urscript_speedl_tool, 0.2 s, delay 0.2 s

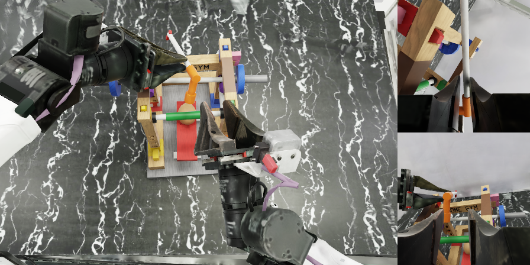R 38 482 214, -13 -25 96, 94 28 20, 32. L -30 512 316, 64 55 53, 22 -80 56, 8. Camera 803, 2 94 34, 100 -2 0

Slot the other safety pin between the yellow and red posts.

speedl(in_tool([-0.016, -0.017, 0.012, -0.01, -0.01, -0.07]), a=5) # right
rq_move(165) # right
speedl(in_tool([-0.001, -0.002, 0.000, 0.02, 0.02, -0.01]), a=5) # left
rq_move(255) # left
